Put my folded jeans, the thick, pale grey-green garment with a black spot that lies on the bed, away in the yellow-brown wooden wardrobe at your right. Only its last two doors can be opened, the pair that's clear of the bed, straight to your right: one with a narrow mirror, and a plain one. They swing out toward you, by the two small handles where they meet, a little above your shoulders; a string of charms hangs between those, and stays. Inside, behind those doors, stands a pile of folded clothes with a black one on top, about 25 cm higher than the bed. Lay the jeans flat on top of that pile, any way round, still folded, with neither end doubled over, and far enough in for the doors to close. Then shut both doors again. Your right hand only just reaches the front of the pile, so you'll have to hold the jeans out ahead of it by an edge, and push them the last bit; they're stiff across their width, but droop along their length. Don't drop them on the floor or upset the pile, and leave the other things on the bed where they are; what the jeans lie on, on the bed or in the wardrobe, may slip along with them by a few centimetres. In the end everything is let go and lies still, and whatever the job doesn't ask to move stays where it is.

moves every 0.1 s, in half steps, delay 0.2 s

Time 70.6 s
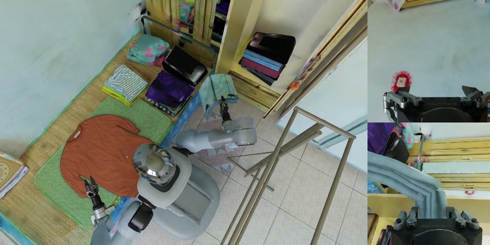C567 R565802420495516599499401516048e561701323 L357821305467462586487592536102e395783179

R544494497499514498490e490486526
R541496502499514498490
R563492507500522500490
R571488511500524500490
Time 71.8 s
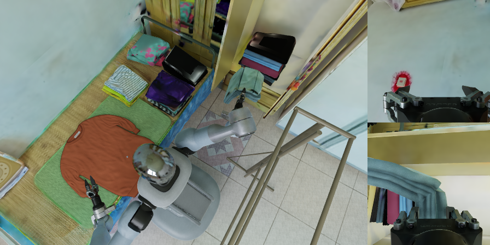C567 R601797434539515591506401514048e562701334 L357821305467462586487592536102e395783179

R520486574506510498490
R517486574504510499490
R516484575503510497490
R514484577503510495490
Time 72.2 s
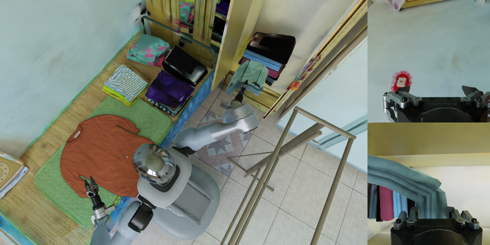C567 R605796448548512587506401511048e566705341 L357821305467462586487592536102e395783179

R510482578505510496490
R506482576504510499490
R505482571503510497490
R504486549503506497490
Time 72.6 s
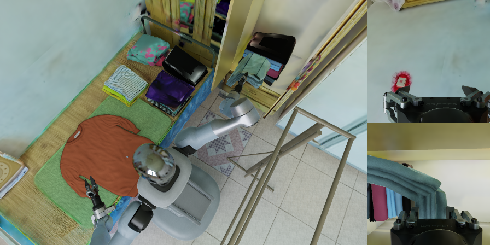C567 R607794463555511583505401509048e569709349 L357821305467462586487592536102e395783179

R502486540503504497490
R505488537502506499490e486500540
R501488538503506500490e482494544
R501486530
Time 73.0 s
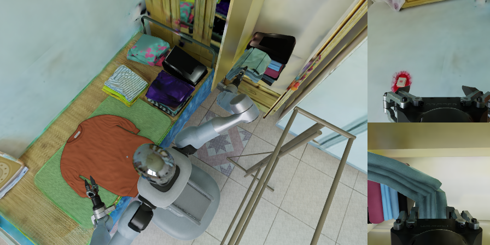C567 R607794471559510580506401508048e570712356 L357821305467462586487592536102e395783179

R503486526502502496490
R507488520
R504490517502504499490e480492529
R506490516e476488530
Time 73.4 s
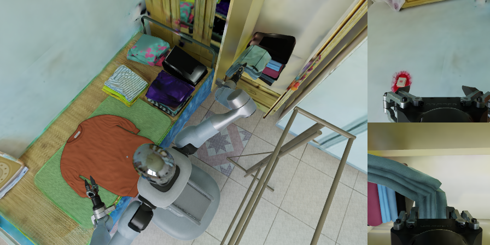C567 R606793476560509579505400508048e567712362 L357821305467462586487592536102e395783179

R501488520
R504488517503502497490
R503492510
R502492506e488494510
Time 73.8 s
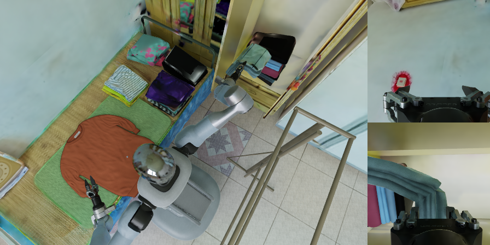C567 R607792479562509578505400507048e565711366 L357821305467462586487592536102e395783179

R505490503e488492507
R504490505
R503490503
R503492503
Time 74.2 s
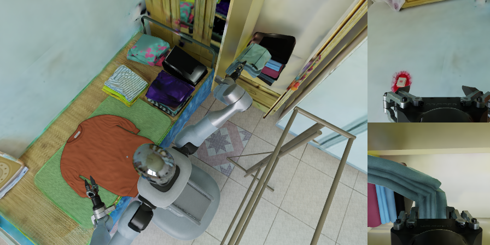C567 R607792479563509578505400507048e564711367 L357821305467462586487592536102e395783179

R504494502
R503494500
hold
hold
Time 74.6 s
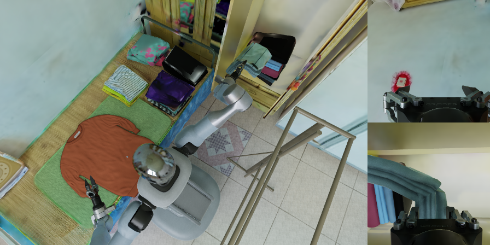C567 R607792480563508578505400506048e564711368 L357821305467462586487592536102e395783179

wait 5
R516496526
R532490548
R541484559
R543484561e488510536
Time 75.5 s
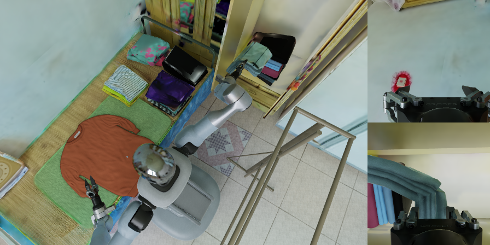C567 R610791484562508578505400507048e563712370 L357821305467462586487592536102e395783179

R542488564e486514540
R541488559
R543490561
R542494564
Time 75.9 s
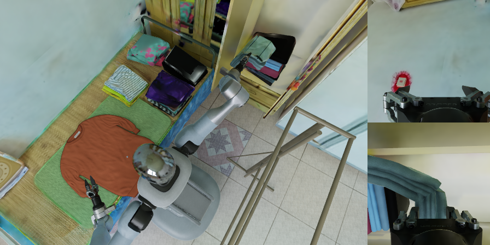C567 R618789496562508578505400507048e562716376 L357821305467462586487592536102e395783179

R541496562
R543492561
R544492562
R543494561
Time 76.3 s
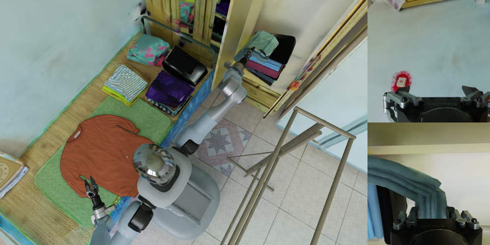C567 R625789509562508578505400507048e562722384 L357821305467462586487592536102e395783179

R544492559
R545492561
R544492559
R543504555
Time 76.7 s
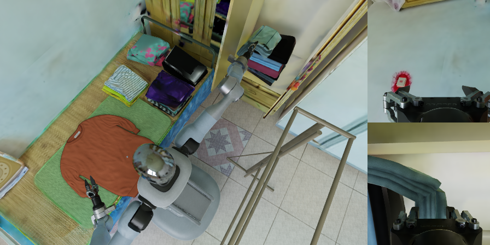C567 R633790521562509578505400507048e561732391 L357821305467462586487592536102e395783179

R542518551
R527512529
R520516512
R521530506
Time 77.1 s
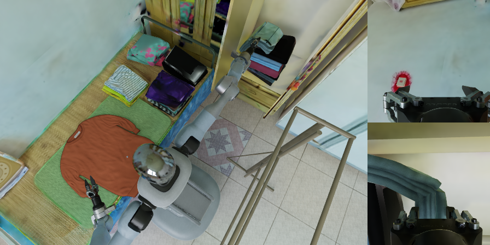C567 R639794531562509578504400507048e560743399 L357821305467462586487592536102e395783179

R524546498
R531540487
R543522477
R545520476
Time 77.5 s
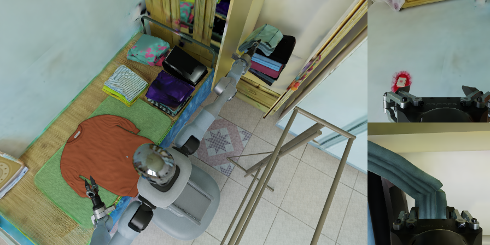C567 R643802531562508578505400507048e559750402 L357821305467462586487592536102e395783179

R542528478
R536534481
R534536482
R533536483
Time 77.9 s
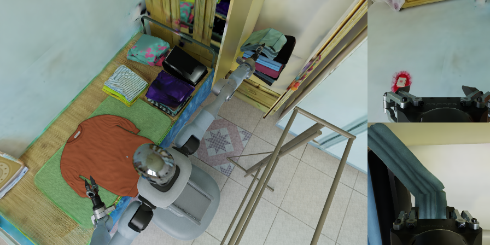C567 R651808526562508578505400506048e557756404 L357821305467462586487592536102e395783179

R533538486
R531538487
R524536491
R516530494
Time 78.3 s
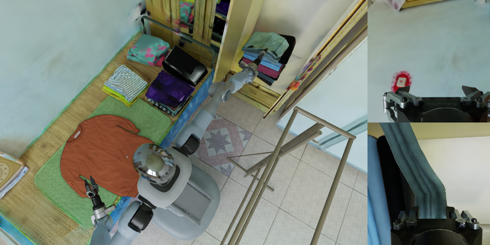C567 R658816522563508577506400505048e554767407 L357821305467462586487592536102e395783179

R513526497
R507518499
R506520498
R507522496
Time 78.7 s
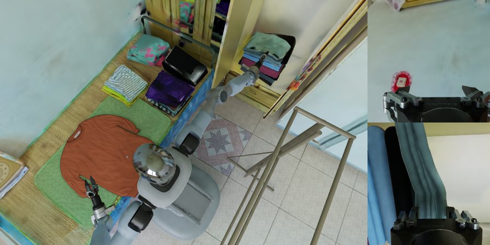C567 R661820521563507578504400505048e552777408 L357821305467462586487592536102e395783179

R506526495
R506526495
R508528494
R508530491
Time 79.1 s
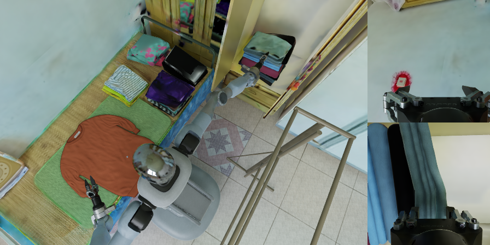C567 R662822521562506578503400505048e553782406 L357821305467462586487592536102e395783179

R506528492
R505524493
R505520493
R504520492
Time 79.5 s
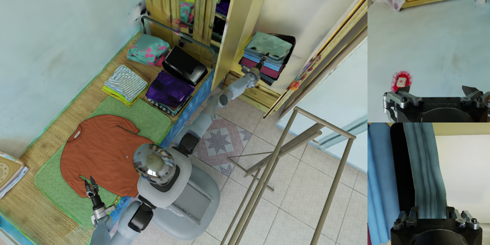C567 R663823521562505578503400505048e554785405 L357821305467462586487592536102e395783179

R502520493
R504520492
R504520492
R502520493
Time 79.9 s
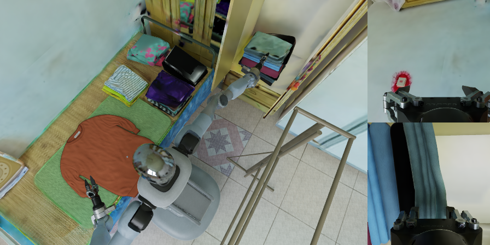C567 R663823521562506578503400505048e554786405 L357821305467462586487592536102e395783179

R502518493
R502514496
R502510496
R500506497
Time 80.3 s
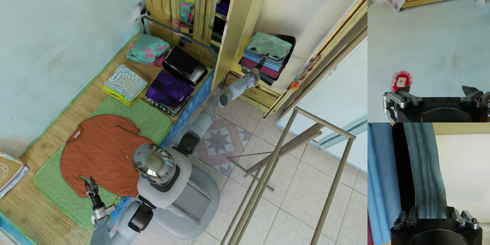C567 R663825521562507578504400505048e554786405 L357821305467462586487592536102e395783179

R500504497
R500502500
hold
hold
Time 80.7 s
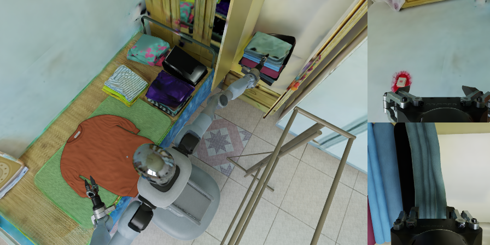C567 R663825520563507578504400506048e554786405 L357821305467462586487592536102e395783179

hold
hold
R500506500
R500512500
R500514500
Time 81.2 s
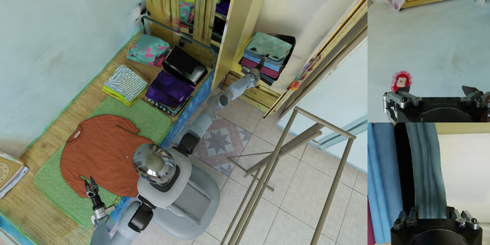C567 R663826520563507578504400506048e554787404 L357821305467462586487592536102e395783179

R500510500499500498527
R499510498499500498527
R497506500500500500523
R498490504502500499507
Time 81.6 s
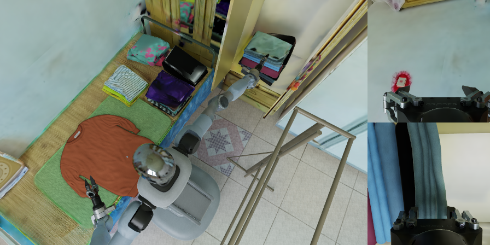C567 R663829520563508577504400507068e555789403 L357821305467462586487592536102e395783179

R499486506
R499486506
R497490505
R497492503
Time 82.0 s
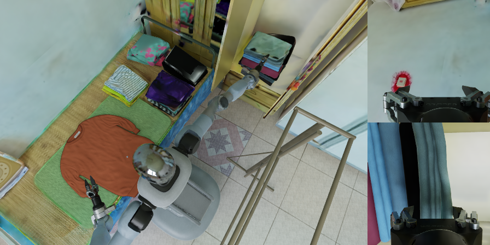C567 R663829520563508577504400506074e555789403 L357821305467462586487592536102e395783179

R500494503
R501496502
hold
hold
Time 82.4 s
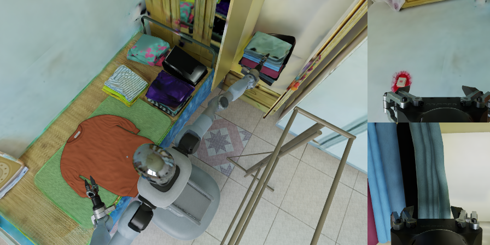C567 R663828520563507577504400506074e555789403 L357821305467462586487592536102e395783179

hold
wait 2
R488490492
R484492484
R489496462502504506500
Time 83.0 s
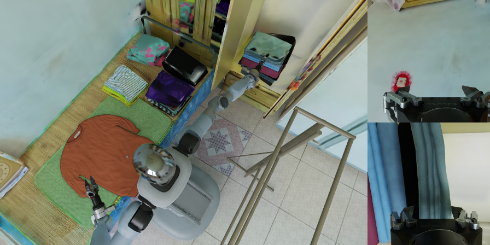C567 R661827521562506579501400507074e554786404 L357821305467462586487592536102e395783179

R487516466
R487512469499504508495
R477510475497502505495
R480506475499504508500
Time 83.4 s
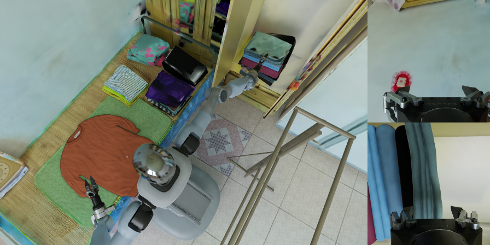C567 R658825516562507578502400508073e552771408 L357821305467462586487592536102e395783179

R481512480499504508500
R482512484499502506500
R488506489
R489504493494500508480
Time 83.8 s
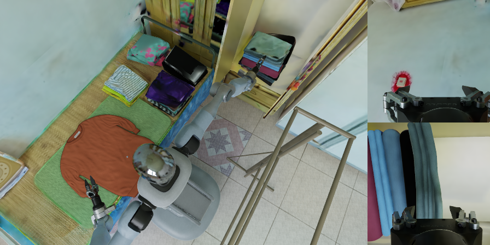C567 R654825512563509577505400508070e557759405 L357821305467462586487592536102e395783179

R486502499488500510480
R487494497489502512486
R483500498489502512500
R489504499494502508500
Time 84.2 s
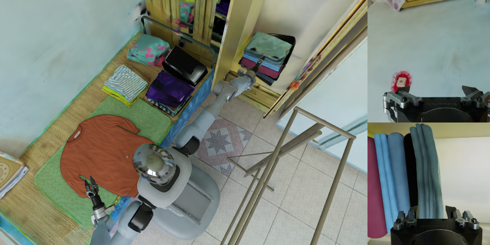C567 R652824512562518576510402515051e560753402 L357821305467462586487592536102e395783179

R496502501
R497506500
R499504498
R499504498
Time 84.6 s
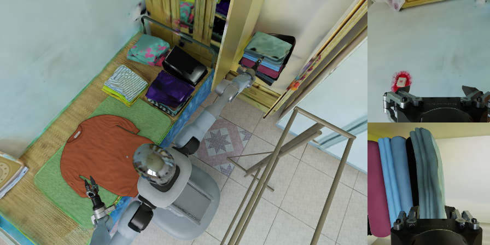C567 R651824512562522575513402517050e561749399 L357821305467462586487592536102e395783179

R499504498
hold
hold
R500500500500500500460
R500500500500500500460
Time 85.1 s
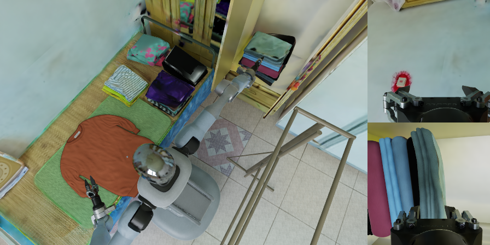C567 R651825511562522575514402517050e561749399 L357821305467462586487592536102e395783179

R500500500500500500461
R500500500500500500479
R500500500500500500494
hold
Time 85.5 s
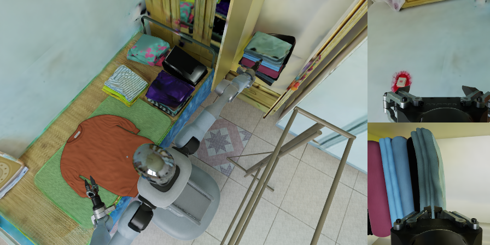C567 R651825511562522575514402517000e561749400 L357821305467462586487592536102e395783179

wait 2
R507500512
R515500524
R518496532
R521490532
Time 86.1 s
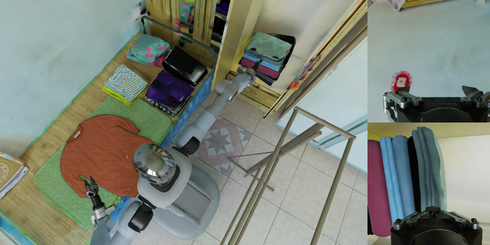C567 R652826513562523575514403518000e560752401 L357821305467462586487592536102e395783179

R520490533
R520488533
R509488524
R507488520
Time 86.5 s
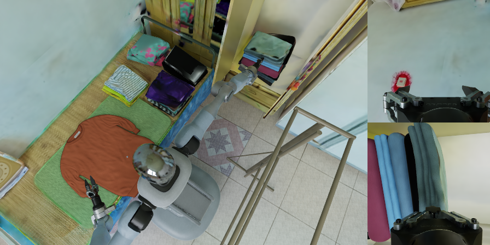C567 R656826519562523575516403517000e556761405 L357821305467462586487592536102e395783179

R511494519
R508494522
R503494516498496494500
R502492514
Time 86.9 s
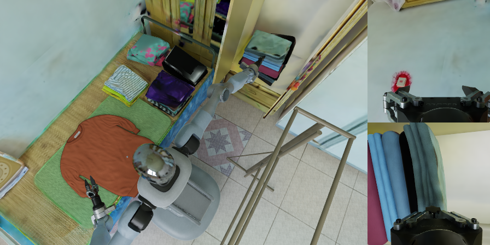C567 R659825522563523575516403517000e552769408 L357821305467462586487592536102e395783179

R504494515
R504496517
R505496519
R503496516
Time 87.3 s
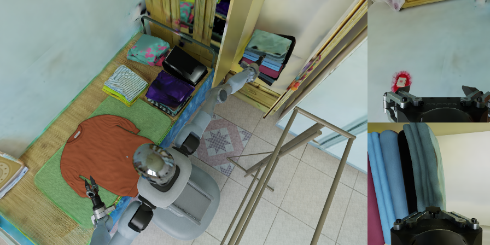C567 R660825524563522575515403517000e552777408 L357821305467462586487592536102e395783179

R497494513
R495494509
R495496507
R495500504
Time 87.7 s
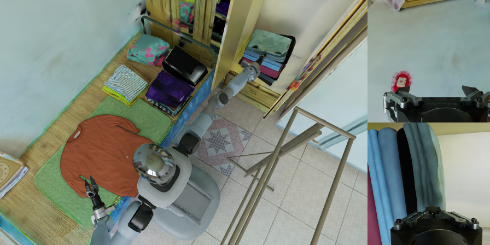C567 R661825525562522575513402518000e555783405 L357821305467462586487592536102e395783179

hold
hold
hold
hold
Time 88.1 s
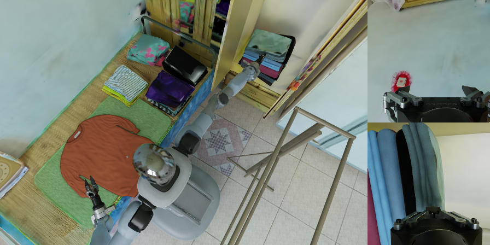C567 R661825526562522575513402518000e554782405 L357821305467462586487592536102e395783179

R494482499502502499500
R494484484
R499502467505504509500
R508522447502510512500
R490522456502506509500
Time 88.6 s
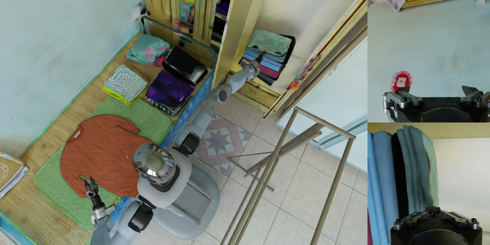C567 R659821524562520576511402517000e553772407 L357821305467462586487592536102e395783179

R481506449509506511500
R480514460507506512500
R474514454505504512500e524442470
R474506441504504507500e520434465
